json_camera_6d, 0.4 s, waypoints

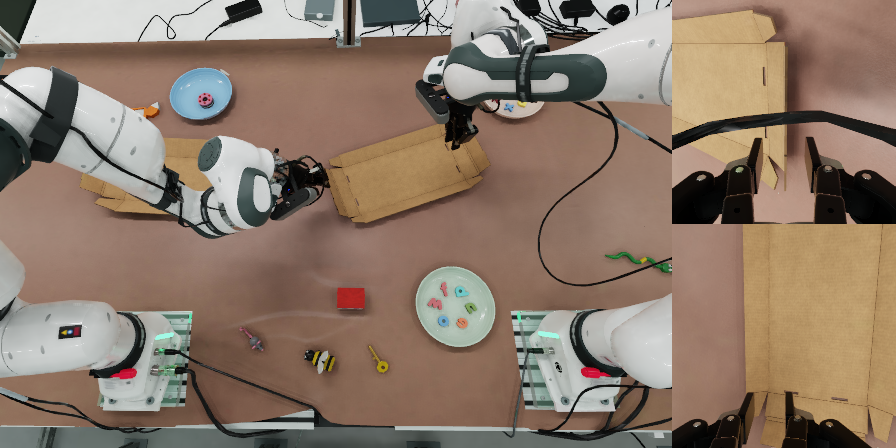R 299 -211 891, 11 55 83, -31 -77 56, 30. L -40 -97 929, 55 10 83, -77 45 46, 36. Camera 938, -2 -33 -94
{"right": {"position": [0.299, -0.211, 0.891], "rotation": [-0.944, 0.320, -0.084, -0.311, -0.771, 0.556], "gripper": 0.030}, "left": {"position": [-0.040, -0.097, 0.929], "rotation": [0.326, 0.889, -0.320, -0.770, 0.447, 0.456], "gripper": 0.036}}

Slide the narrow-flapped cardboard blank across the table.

{"right": {"position": [0.299, -0.211, 0.891], "rotation": [-0.942, 0.325, -0.088, -0.317, -0.768, 0.556], "gripper": 0.030}, "left": {"position": [-0.028, -0.097, 0.958], "rotation": [0.319, 0.894, -0.315, -0.774, 0.438, 0.458], "gripper": 0.036}}
